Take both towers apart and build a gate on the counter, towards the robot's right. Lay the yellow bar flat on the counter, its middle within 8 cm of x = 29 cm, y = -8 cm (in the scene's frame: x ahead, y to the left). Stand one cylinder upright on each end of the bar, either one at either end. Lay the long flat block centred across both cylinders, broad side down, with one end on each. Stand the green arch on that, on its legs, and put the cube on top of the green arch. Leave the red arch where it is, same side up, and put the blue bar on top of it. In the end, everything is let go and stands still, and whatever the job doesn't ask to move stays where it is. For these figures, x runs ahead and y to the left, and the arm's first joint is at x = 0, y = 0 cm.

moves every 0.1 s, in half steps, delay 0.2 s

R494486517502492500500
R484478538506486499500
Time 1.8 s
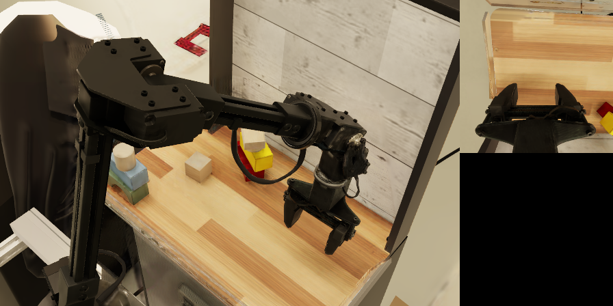C547 R526653356488599489424498565052

R477470553508474499500
R470462565510466497500
R468466565512464497500
R470468563512464499500
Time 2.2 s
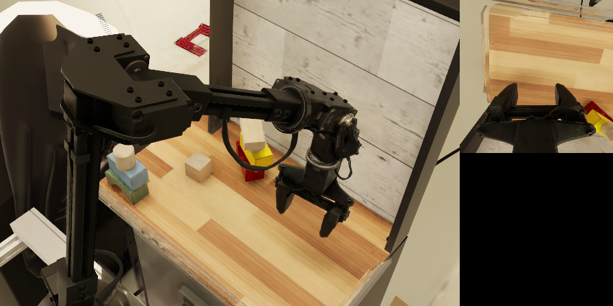C547 R523647363490599490415497553052

R472470559508464499500
R470474557508464497500
R470474559510464497500
R470474559510464497500
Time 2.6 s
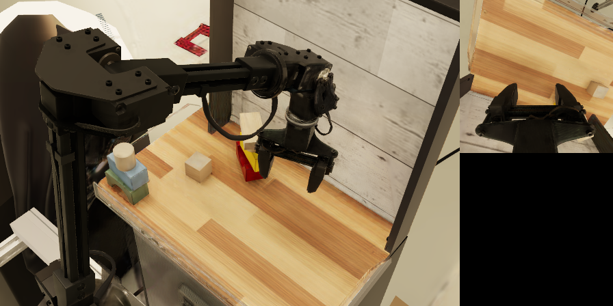C547 R518641373495600493405497530052

R468482562508464499500
R464488562504464500500
R474496543502478502500
R478502538502482500500
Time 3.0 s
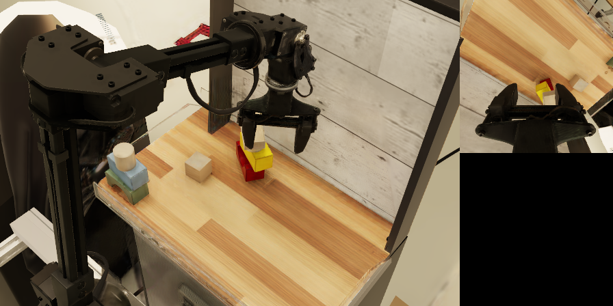C547 R513635383499600497400499506052

R480504538500480498500
R483502534500484498500
R485510530502488500500
R488516525502488498500
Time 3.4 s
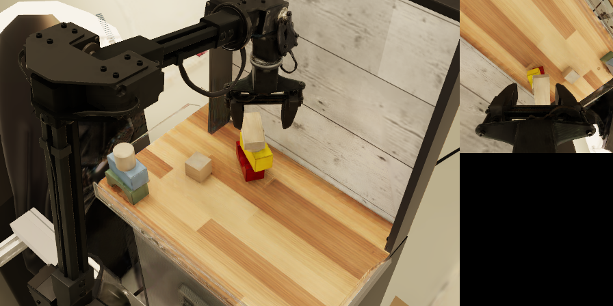C547 R510634389500600499400500495052

R490516525502490498500
R492514521502492500500
R493516513
R493520509
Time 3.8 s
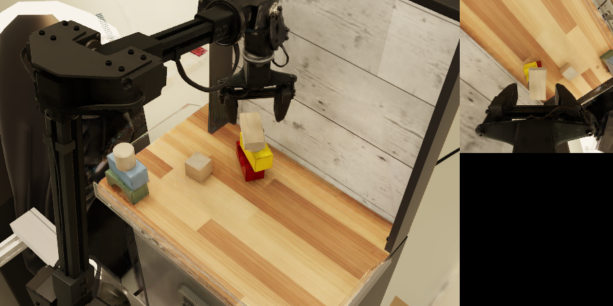C547 R509635392501600499400501490052

R491524507498498502500
R490524505
R490522505
R490516503
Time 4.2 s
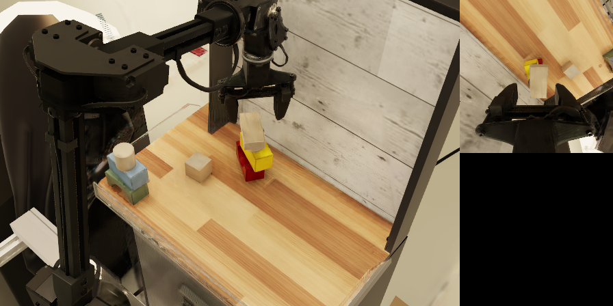C547 R509636393502600501401502489052

R492514505
R494512505
R492512503
R492512505
R494510503
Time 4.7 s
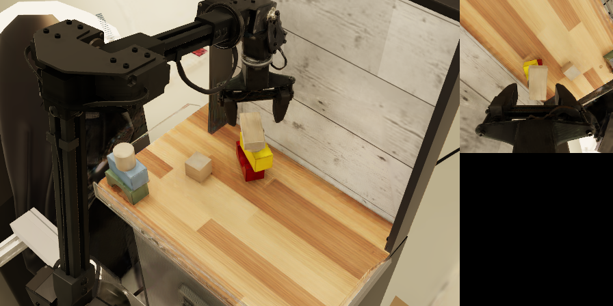C547 R509638393501600500401502489052

R498506500
hold
hold
hold
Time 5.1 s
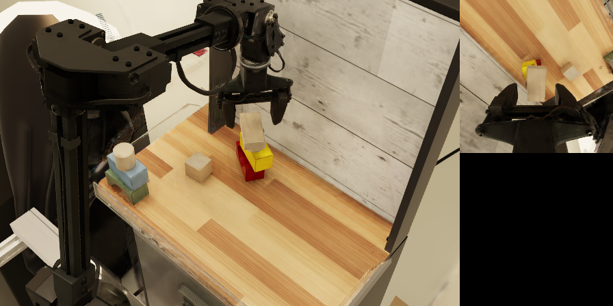C547 R508639393501600500401501488052

R500510502498498500500
R500518502
R498526500
R498532498
R500520498498500502460
R500508500498500502460
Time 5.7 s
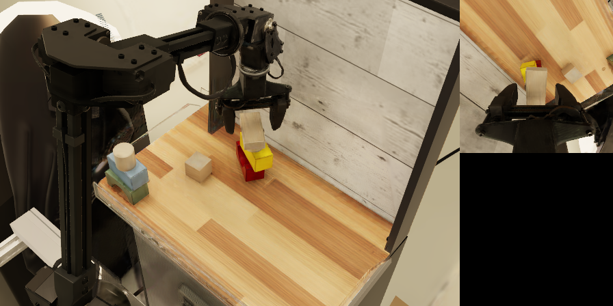C547 R508643394501600500401501488052

R500500500500500500463
R502500500500500500472
R495482490500500500472
R490464479500500500472
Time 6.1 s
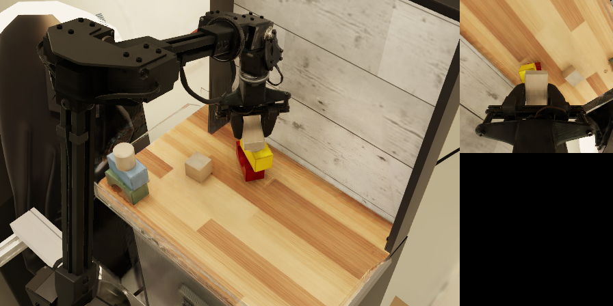C547 R508645393501600499401500488029

R476468458502504500490
R466476445504508498490
R473484450504508498490
R478510466506508497490
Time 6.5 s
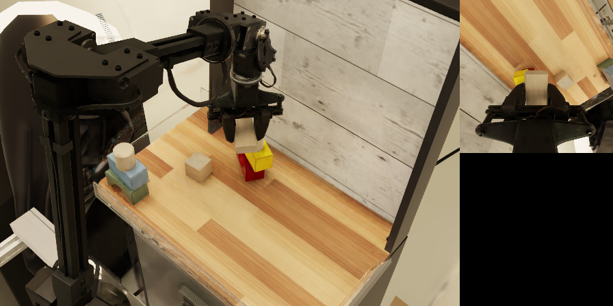C547 R503642386500600497401499489029

R479540468504508500490
R481538474
R491542489
R498552498500504502490
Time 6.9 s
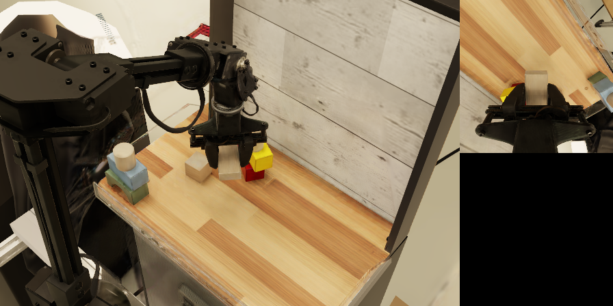C547 R499647379500600498400500492029

R496550496
R496546496
R498538498
R498532498
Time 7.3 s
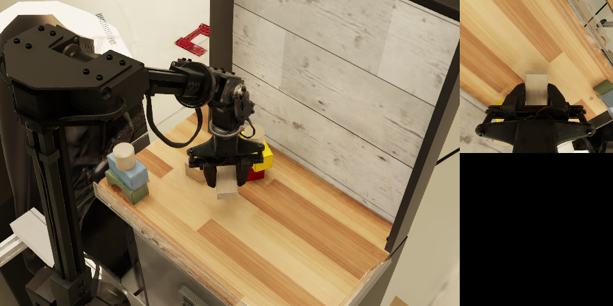C547 R499656379501600500400501492029

R498526498
R498524498
R498520498
R498514500
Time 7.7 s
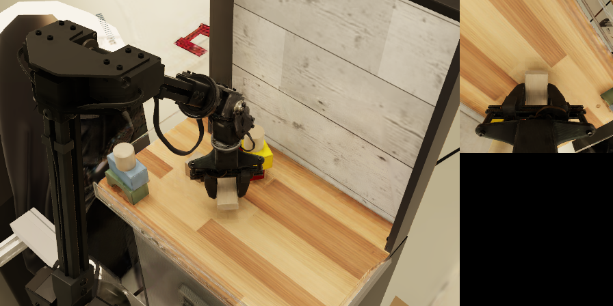C547 R499662379501600500400501493029

R498514500
R500514500
R498516498
R498512500
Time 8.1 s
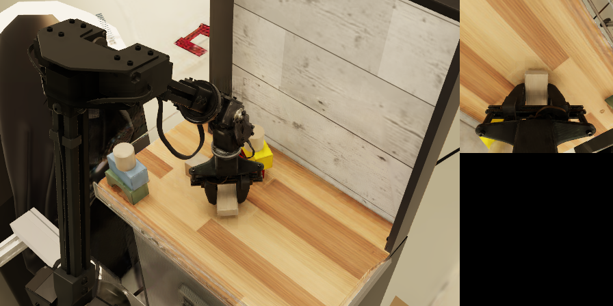C547 R499665379500600499400500493029

R498504500500504500524
R498500500502504500524
R498500500500502500519
hold
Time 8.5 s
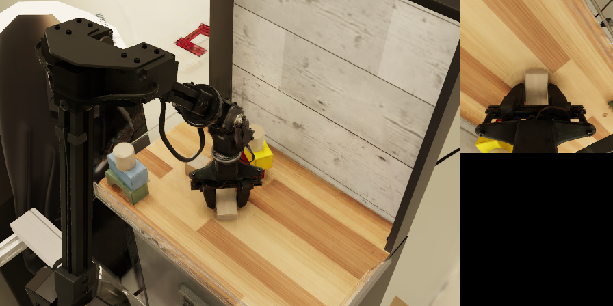C547 R499666379500600499400500494048

hold
hold
R500478504
R501458506502500500500
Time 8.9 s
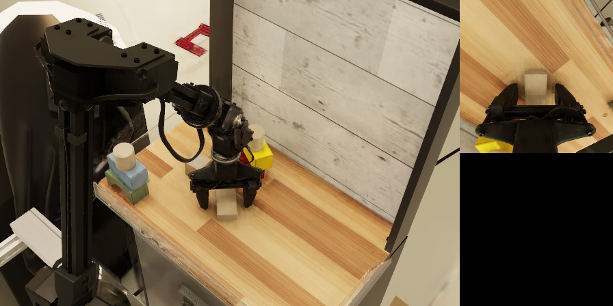C547 R499666379500600499400500494051

R505424508504498498500
R507400505504496496500
R518394514505494493500
R524398520506492495500
